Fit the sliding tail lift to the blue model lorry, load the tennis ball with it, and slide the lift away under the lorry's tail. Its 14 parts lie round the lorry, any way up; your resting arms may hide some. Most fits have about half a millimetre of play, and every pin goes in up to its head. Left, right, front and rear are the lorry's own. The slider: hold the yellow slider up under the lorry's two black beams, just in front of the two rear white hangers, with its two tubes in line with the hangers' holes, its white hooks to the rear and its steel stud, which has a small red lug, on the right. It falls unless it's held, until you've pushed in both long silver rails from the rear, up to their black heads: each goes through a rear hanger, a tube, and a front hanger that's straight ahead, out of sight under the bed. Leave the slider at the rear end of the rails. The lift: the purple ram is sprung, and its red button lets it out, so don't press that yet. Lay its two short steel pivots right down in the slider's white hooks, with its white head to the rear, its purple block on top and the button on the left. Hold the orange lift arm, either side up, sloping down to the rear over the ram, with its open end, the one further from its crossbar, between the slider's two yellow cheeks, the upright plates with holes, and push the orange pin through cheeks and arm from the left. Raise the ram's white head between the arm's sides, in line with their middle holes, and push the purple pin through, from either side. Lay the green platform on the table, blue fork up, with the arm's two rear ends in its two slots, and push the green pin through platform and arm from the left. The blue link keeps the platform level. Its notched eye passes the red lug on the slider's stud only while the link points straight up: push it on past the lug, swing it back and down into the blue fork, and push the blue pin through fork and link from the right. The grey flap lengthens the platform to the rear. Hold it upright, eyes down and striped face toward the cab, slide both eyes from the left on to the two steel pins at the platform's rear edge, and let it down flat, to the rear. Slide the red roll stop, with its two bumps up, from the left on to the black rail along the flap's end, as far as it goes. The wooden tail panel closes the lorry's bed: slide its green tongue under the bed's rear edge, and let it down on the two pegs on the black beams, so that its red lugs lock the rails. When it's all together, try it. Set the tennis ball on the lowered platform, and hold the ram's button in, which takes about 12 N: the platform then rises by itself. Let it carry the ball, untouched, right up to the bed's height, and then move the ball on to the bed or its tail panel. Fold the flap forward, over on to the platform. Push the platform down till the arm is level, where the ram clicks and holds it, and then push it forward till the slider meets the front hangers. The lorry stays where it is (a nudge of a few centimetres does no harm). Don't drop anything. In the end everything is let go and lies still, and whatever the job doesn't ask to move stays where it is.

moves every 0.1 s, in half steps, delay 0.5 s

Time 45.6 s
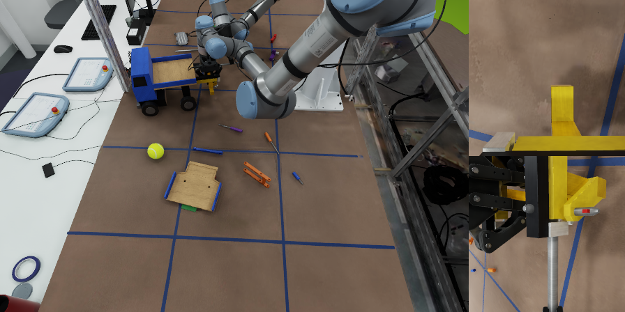C555 R498714551524570433487571569010 L470726529500600501402500481021

hold
hold
hold
hold
hold
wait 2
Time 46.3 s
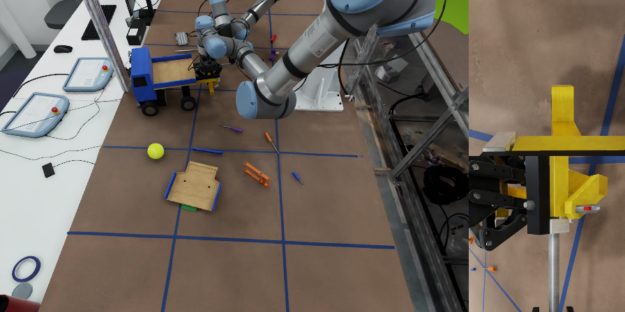C555 R499714551524570433486571569030 L470726529500600501402500481021

R502492506
R505486516
R516468533
R524456551502502502500
R555442557502506504500
R585432556504510508500
R625444558509516516500
R661458559513522521500
R685486559519526531500
R697506559526530541500
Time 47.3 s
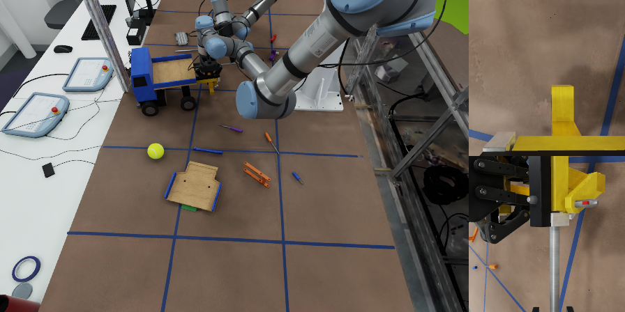C555 R500711554524570432486571569030 L470726529500600501402500481021

R688524541528528543500
R673536524528524545500
R634544504524518537500
R601552485519512531500
R565550479513508521500
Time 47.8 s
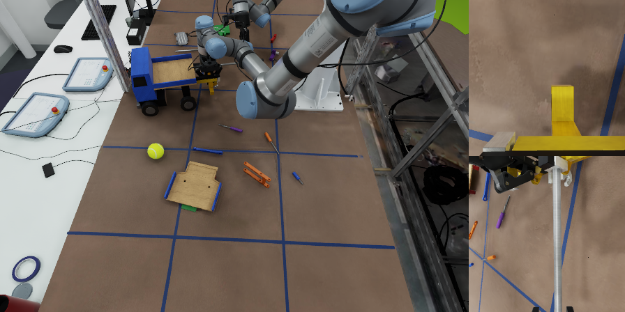C555 R519705561511575434487567573030 L470726529500600501402500481021

R541546478509504516500
R523534485506502508500
R514522491
R506514496
R504506498
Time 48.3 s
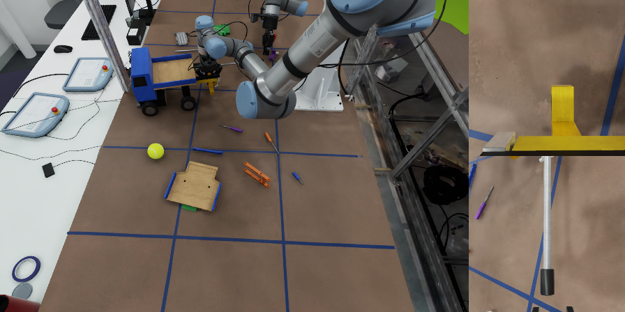C555 R543711563488582445484553583030 L470726529500600501402500481021

R502504500
hold
hold
hold
hold
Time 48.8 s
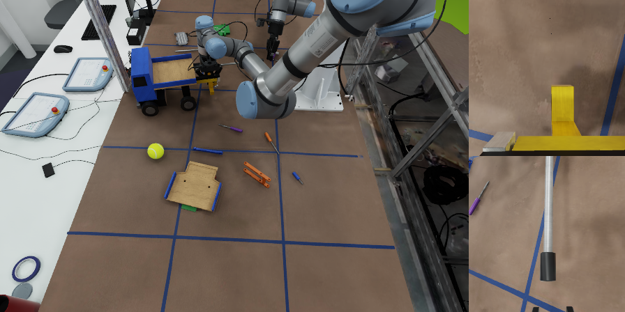C555 R547715561483583447482550585030 L470726529500600501402500481021

R494500500500500502470 L496502500502500502490
R490498498498500502470 L496504500506502502490
R482498497498502502470 L496504500
R476496495 L496502500
R470496495498502500485
R468496496
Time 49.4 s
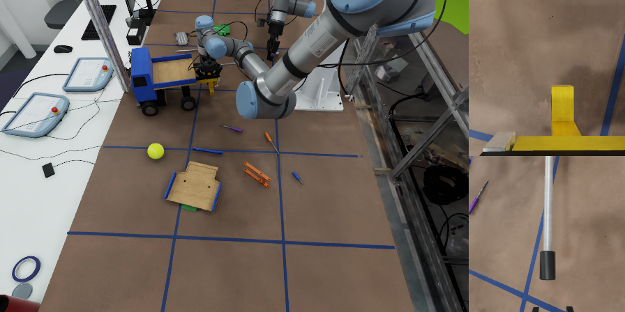C555 R547716561483584448482550585030 L470726529500600501402500481021

R464494494 L498500496
R462494492 L498500496
R451494490 L498500496
R441496489 L498500496
R427496487 L498500496
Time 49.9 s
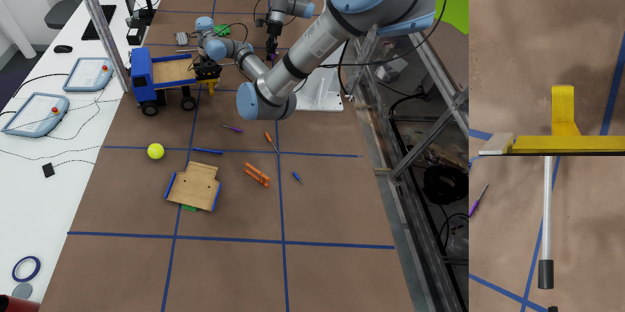C555 R545716561482583447482550585000 L470727530499600504402500482021

R413494484
R500500500500500500500 L500500500500500500490
R500500500 L500500500
R508498504 L492500494
R508496504 L490500494
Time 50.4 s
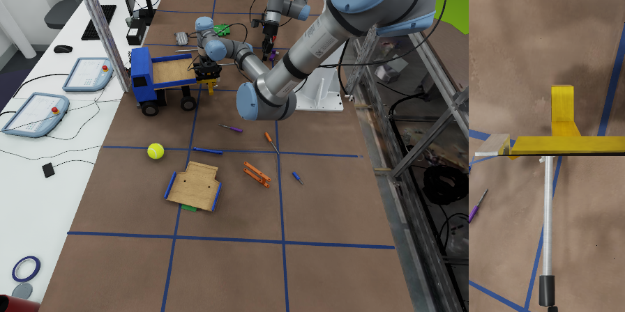C555 R540715560483583447483550585000 L469727530499600504402500482021

R510496506 L488500493
R508496504 L488500491
R506496502 L487498489
R504496502 L495494484
L505492480
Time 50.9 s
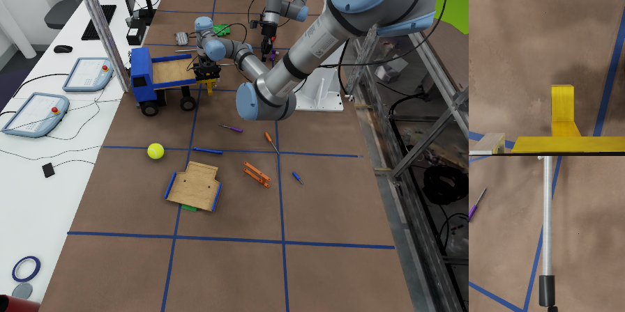C555 R539716559485584448483550585000 L468727529498600504402499481021

L507492480
L507494482
L505498486
L502500490
L500502492
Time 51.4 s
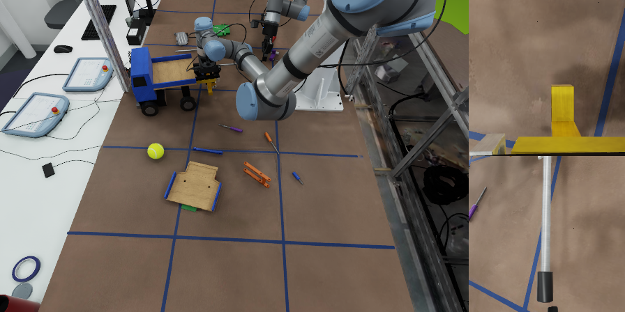C555 R540716560484584448483550585000 L468726529499600504402499482021

L500502494
L500502494
L500504494
R502502500 L500506496502500500490
R504502500 L500508498
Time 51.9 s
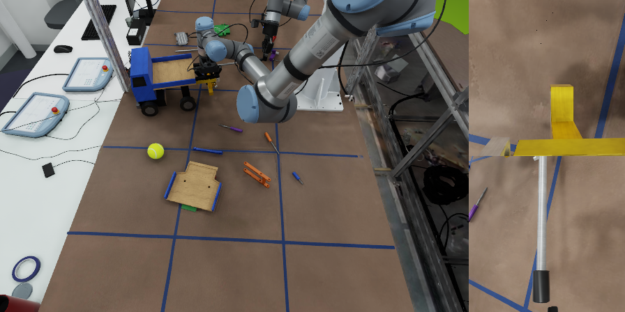C555 R540716560484583447483550585000 L469725527498600504402499482021

R508502502 L502510498506502500490
R508502502 L502510498
R508500502 L502510498506502498490
R506500502 L500508498
R504498502 L500506498
L498506496
L498504494
L496504494
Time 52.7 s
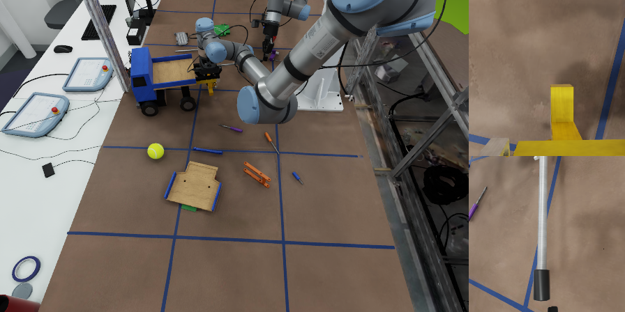C555 R541716560484584447483550585000 L469726528498600506402499482021

L496502494
L496502494
L496500494
L498500496
hold
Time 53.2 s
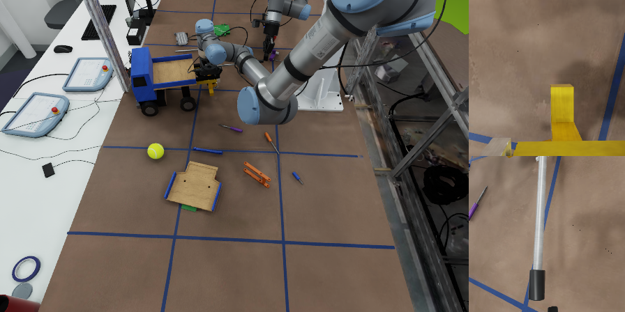C555 R542716560484583447483550585000 L470727528499600508401501483021

hold
hold
R500500496
R502498492 L500500500
R503496488
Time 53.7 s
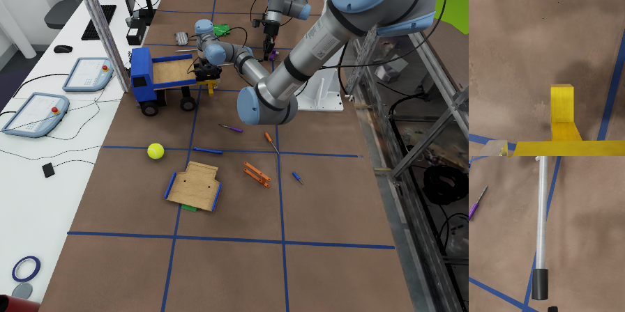C555 R542716560484584447483550585000 L470727528499600508401501483021

R505494482500504502500
R503494482
R501494482
R497494486
R494496490
R492496492
R490498494
R488498497
R488498497
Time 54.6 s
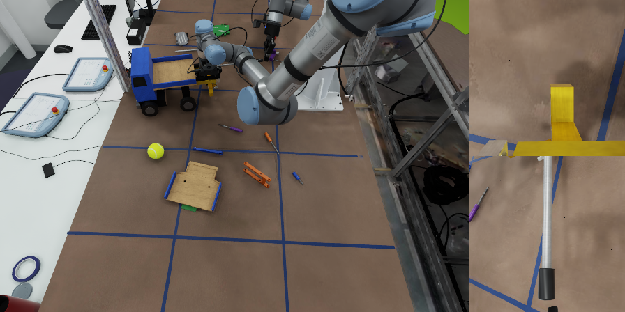C555 R542715558483584448484550585000 L470727528499600508401501483021

R488498497
R488498497
R486498497
R482498497
R480498497
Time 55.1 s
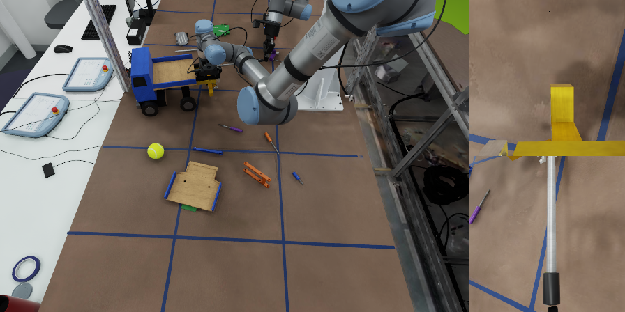C555 R541714557482583448484550585000 L470727528499600508401501483021

R478498497
R476500495
R474500495
R472500493
R468500494
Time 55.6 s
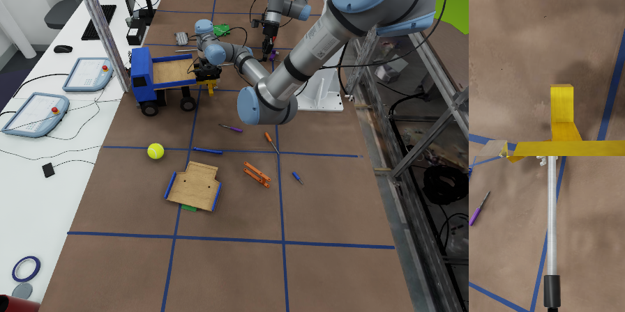C555 R540714557483583448484550585000 L470727528499600508401501483021

R468500494
R464500494
R464500494
R466500494
R468500494
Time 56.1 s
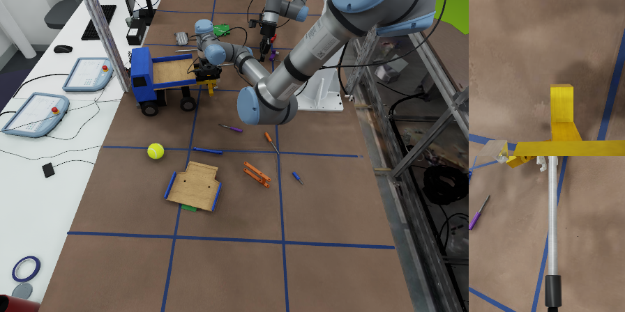C555 R536714556483583448484550585000 L469727528499600508401501483021

R470500495
R474500495
R478500495
R480502495
R482502497
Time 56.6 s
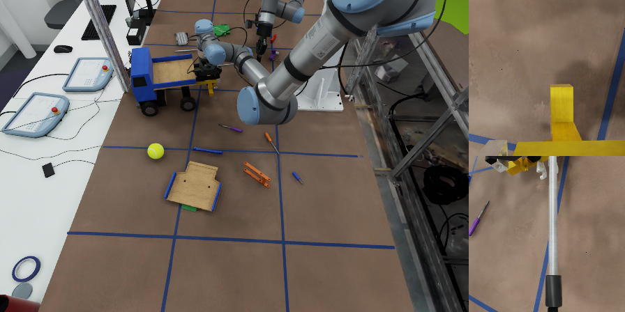C555 R531714555483583448484550585000 L469727528499600508401501483021

R486502497
R490500498
R492500498
R496500498
R496500500
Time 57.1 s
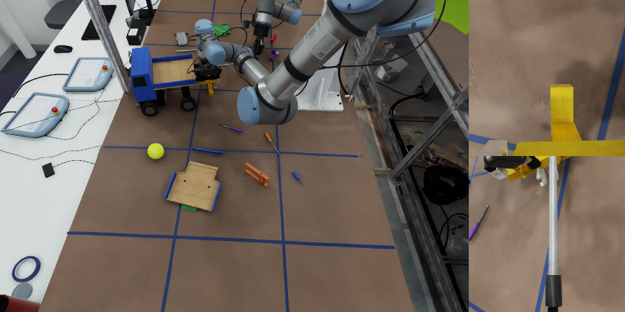C555 R528714554483583448484550585000 L469727528499600508401501483021

hold
hold
hold
hold
hold
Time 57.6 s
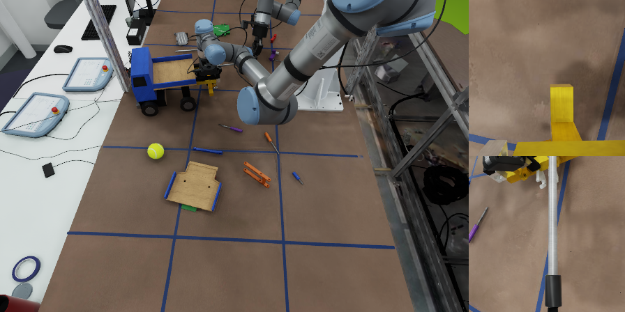C555 R526714554482583448484550585000 L469727528499600508401501483021

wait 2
R498500498 L502502500
R496500498
R492500496 L504502498
R486500497 L504502498500500502490
R482500497 L506504498
R478500495 L506504498
R476500495 L508504500
R474500495 L508504502
R472500495 L508506502
R470500495 L508506502
R470500493 L508506504
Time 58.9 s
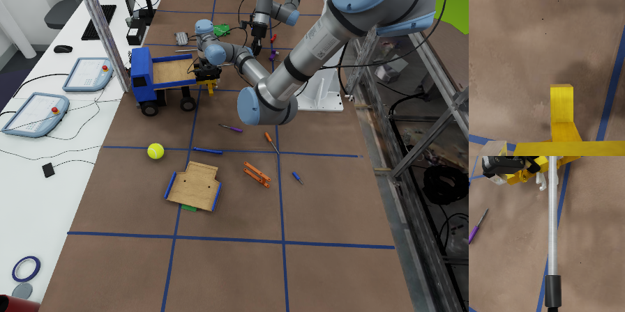C555 R525714554483583448484550585000 L469727528499600508401500483021

R470500493 L508506504
R470500493 L508506504
R470500493 L508506504
R468500494 L508506504
R468500494 L508506504
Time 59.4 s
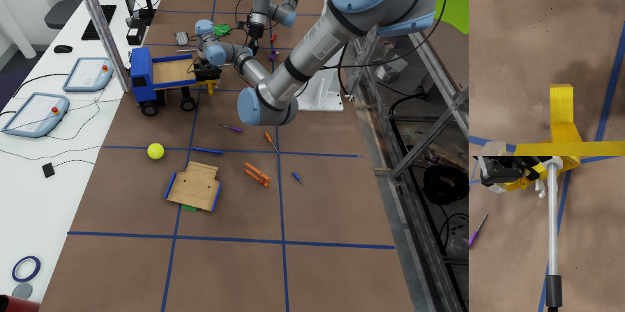C555 R521714553482583448484550585000 L469727527498600508402499483021

R468500494 L508506504
R468500494 L508506504
R468500494 L510506504
R470500493 L508506504
R470500493 L508506504
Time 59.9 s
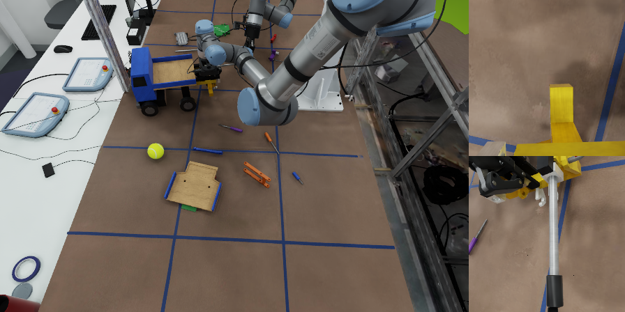C555 R516714552482583448484550585000 L469727527498600508402499483021

R470500493 L508506504
R468500494 L508504504
R468500494 L508506502
R468500494 L508506504
R468500494 L508506504
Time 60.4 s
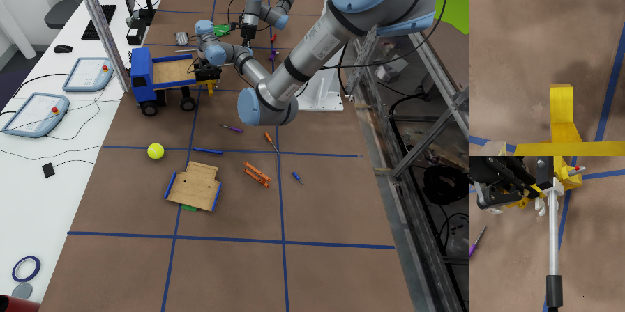C555 R511714551482583448484550585000 L469727527498600508402499483021

R468500494 L508506504
R468500494 L508506504
R468500494 L510504504
R468500494 L508506502
R470500493 L508506504
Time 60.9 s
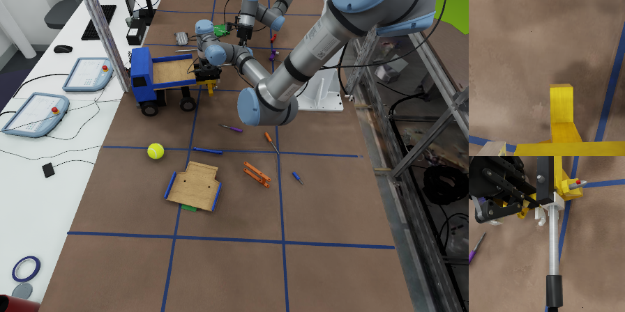C555 R507714550482583448484550585000 L469727527498600508402499483021

R472500493 L508506502
R476500495 L508506504
R478500495 L510506504
R480500495 L508504504
R482500497 L508504504
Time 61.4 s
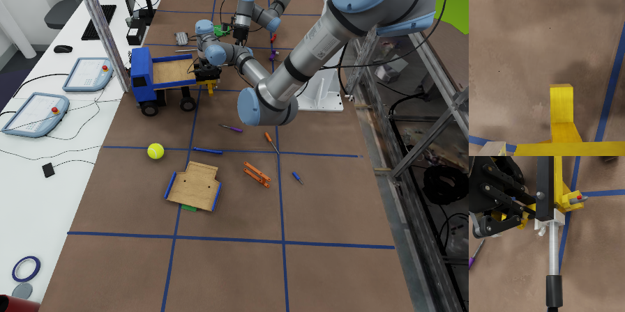C555 R502714549482583448484550585000 L469727527498600508402499483021

R484500497 L508506502
R484500497 L508506502
R488500497 L508506504
R492500498 L508506504
R496500498 L508506504
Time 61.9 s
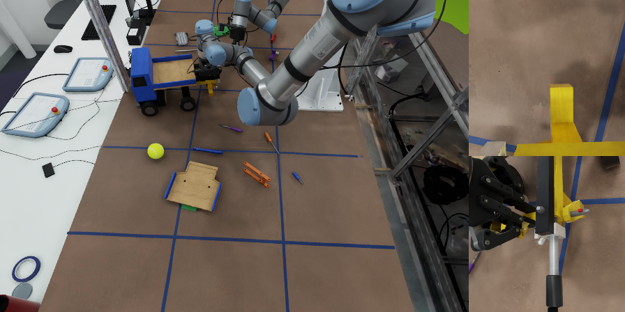C555 R498714548482583448484550585000 L469727527498600508402499483021

L508504504
L508506504
L508506502
L508506502
L508504504
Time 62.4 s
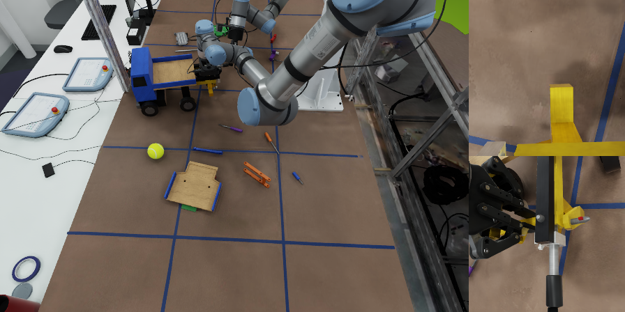C555 R496714548482583448484550585000 L469727527498600508402499483021

L510504504
L510504504
L512504505498500498490
L514504505496502498490
L514504505494502498490
L516504507492502498490
L516506509492502498490
L516504509494500498490
L514504509
L514504509
L512504509
L512504509
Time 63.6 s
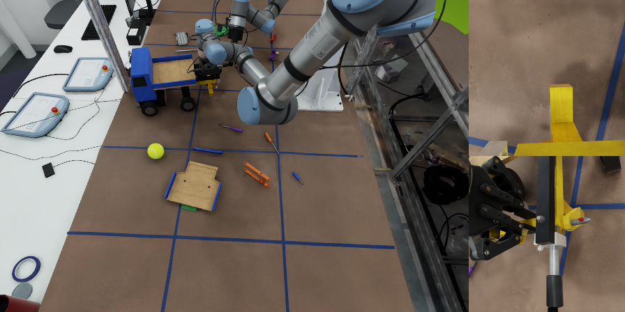C555 R496714548482583448484550585000 L469727527498600506402499483021

L512504509
L510502508
L508502506
L504500504
hold
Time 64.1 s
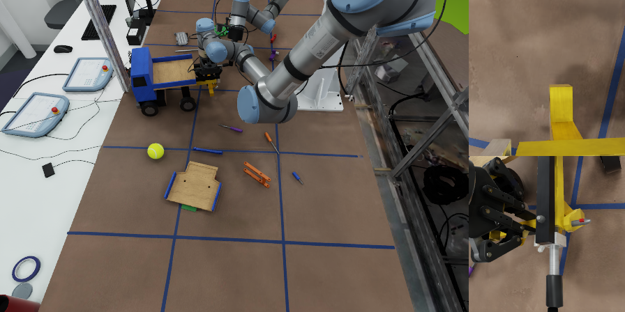C555 R496714548483583448484550585000 L470727527498600504402499482021

hold
hold
hold
hold
hold
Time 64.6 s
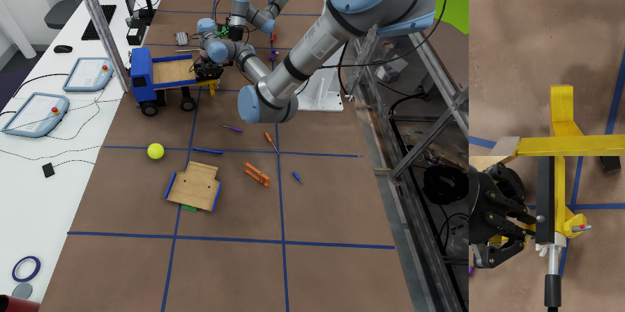C555 R496714548483583448484550585000 L471727528499600504402500483021

hold
L496498500
L494498498
L492498498500500502490
L490498498
L490498498
L490498496
L492498496
L492498496
L494498498
L494498498
L494498498
L496500498
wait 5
L502500500498500504490
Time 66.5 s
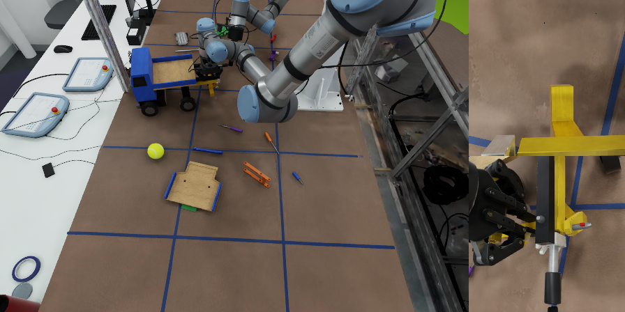C555 R496714548482583448484550585000 L470727528498600504402499483021

L502498500498500506490
L502498500498500508490
L506500502498500508490
L510502502500500506490
L510504504
L510504502
L508502504
L508502504
L506502502
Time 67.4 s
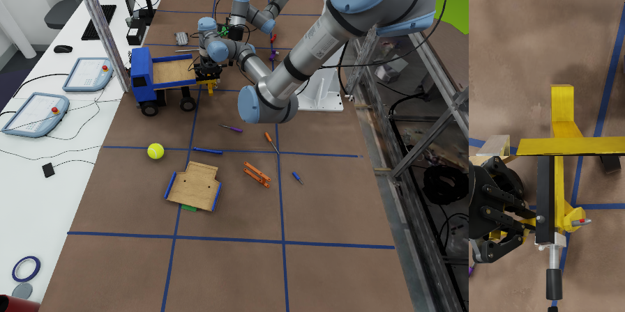C555 R496714548482583448484550585000 L469726528495600503402495482021

L504502500
hold
hold
hold
hold
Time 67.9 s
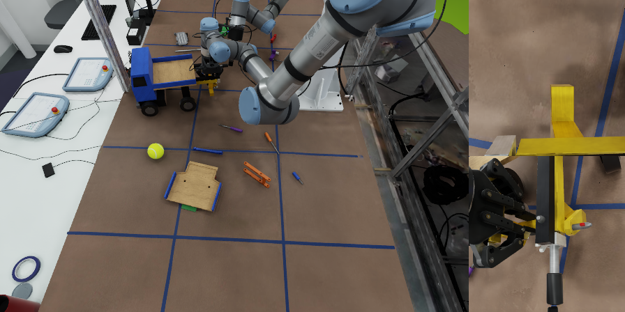C555 R496714548482583448484550585000 L470726528493600503402494482021

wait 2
R498500500 L498502500
L498502500500500498490
R494500500
R492500500
R490500500
R488498499
R484498499 L498498498
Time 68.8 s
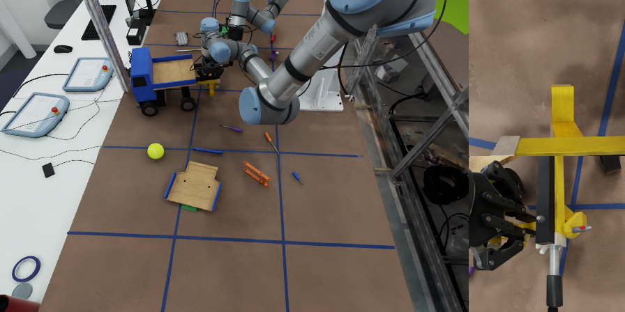C555 R496714548482583448484550585000 L471727528494600504402494482021

R482498497 L496496498
R480498497 L496496498
R480500495 L496496498
R478500495 L496496498
R474500495 L496496498
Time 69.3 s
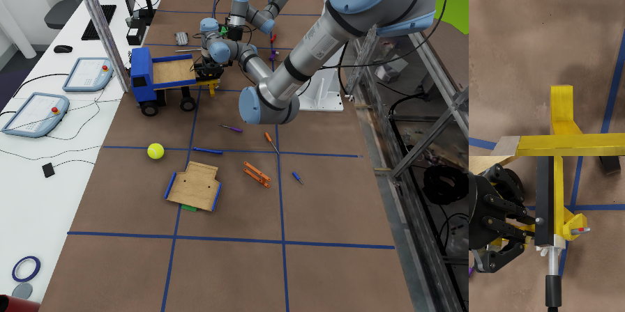C555 R495714548483583448484550585000 L471727528494600504402495483021

R474498495 L496496498
R474498495 L496496498
R476498495 L496496498
R480500495 L498498498
R484500495 L498498498
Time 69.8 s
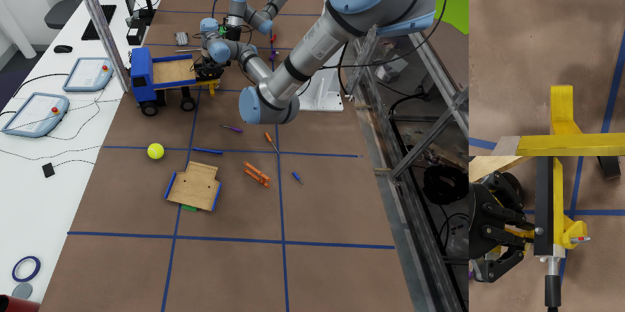C555 R493714548483583448484550585000 L471727528495600504402495483021

R486500495 L498498498
R490500496 L498498498
R492498498 L498498498
R494498498
R494498498
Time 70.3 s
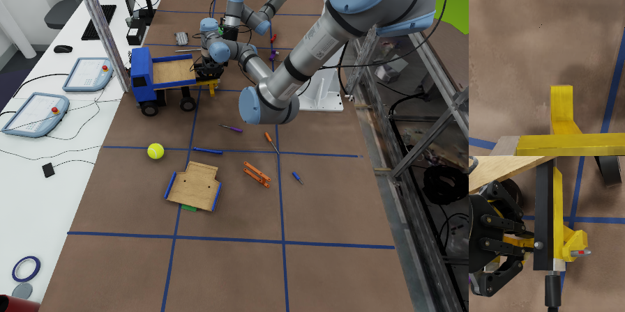C555 R489714547483583448484550585000 L471727528495600504402495483021

R494498498
R494498498
R500500500 L500500500
hold
hold
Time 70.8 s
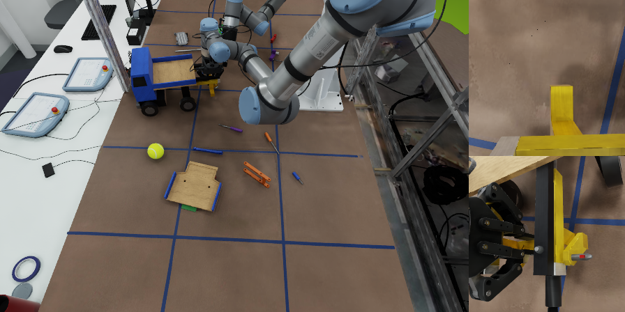C555 R488715547483584448484550585000 L471727528494600504402495482021

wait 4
R508498502500500500529
R518496505500500500529 L500500500498500500490
R535482516500502500529 L500498498
R551470528500502500528 L500498498496500498490
R558454541502502502514
R560442551506502504500
R546448576514502505500
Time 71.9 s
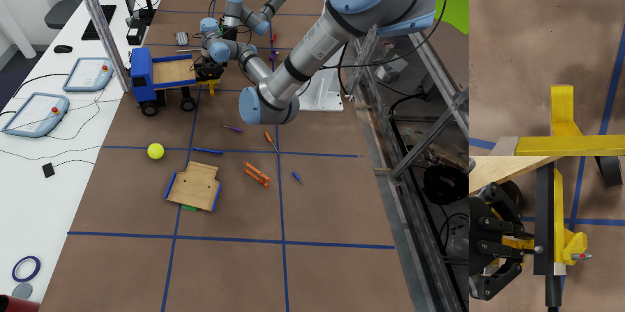C555 R489714547483583448484550585000 L471727528494600504402495482021

R529458599524504507500
R496482632532504508500
R469500660540506508500
R442522681542506508500
R427536694544508508500
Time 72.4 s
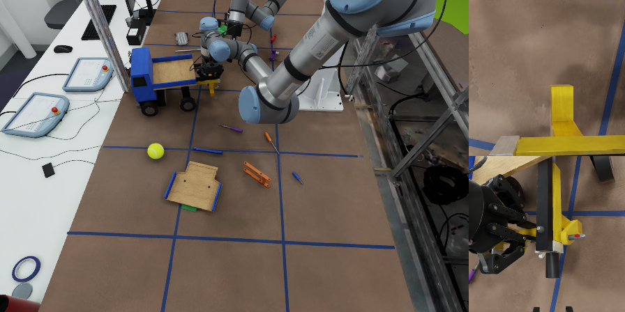C555 R495709551482584448484549586029 L471727528495600502402495482021

R415548700544508506500
R407554703542506504500
R405558701540506500500
R405560697536506498500
R414554682532506497500
